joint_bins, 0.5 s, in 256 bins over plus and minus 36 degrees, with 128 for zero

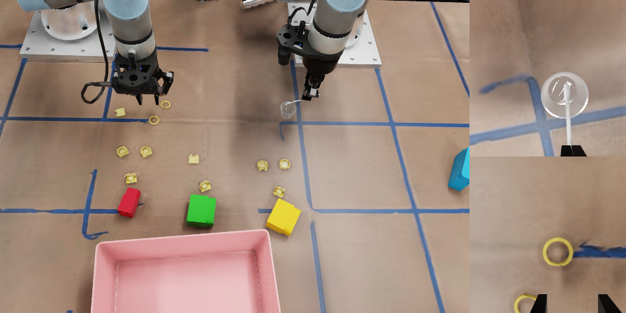R joints 109 -91 141 -140 -90 19, 281 -136 46, -1 0 -100, 1 -100 0, 35. L joints -89 -74 -144 -51 90 102, 293 244 85, 0 0 -100, -98 20 0, 2. Camera 866 16 804, -49 6 -87, 2 100 6

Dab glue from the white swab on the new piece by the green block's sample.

128 128 128 128 128 128 104 73 54 197 132 128 69 0
